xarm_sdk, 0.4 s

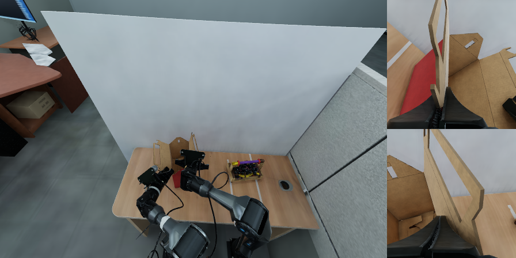R 341 95 215, 82 -6 -56, -8 -100 -1, 0. L 276 229 193, 92 -15 -37, 18 -67 72, 3. Camera -120 79 924, 69 3 -72, 8 -100 3
right.set_servo_cartesian([341.4, 95.0, 215.0, -178.6, -55.6, -5.7])
right.set_gripper_position(0)
left.set_servo_cartesian([276.3, 229.3, 192.6, 117.2, -36.3, 63.9])
left.set_gripper_position(22)

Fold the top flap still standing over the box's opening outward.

right.set_servo_cartesian([347.3, 71.1, 210.7, -174.4, -56.1, -11.4])
left.set_servo_cartesian([275.6, 228.6, 187.9, 110.4, -29.8, 67.2])
left.set_gripper_position(0)
